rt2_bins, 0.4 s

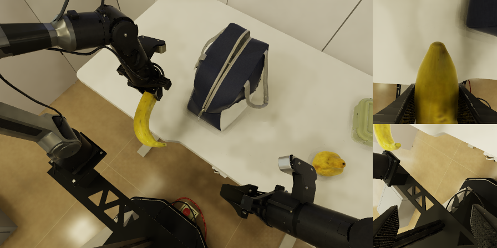R 143 -98 189, -6 71 -70, 43 -61 -66, 69. L 233 220 126, 8 -17 -98, 20 -96 18, 34. Camera 31 -55 657, 32 25 -91, 62 -78 0

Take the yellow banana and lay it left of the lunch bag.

0 128 128 128 128 128 128 77 154 165 121 132 134 122 189
